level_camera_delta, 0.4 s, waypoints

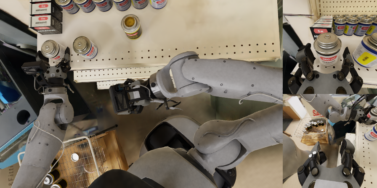R -152 587 5, -86 42 -28, -28 8 96, 67. L -421 673 208, -9 4 100, 100 0 9, 94. Camera 715, -13 99 5, 99 13 0

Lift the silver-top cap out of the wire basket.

R500500500500500500501 L497506385495497498501
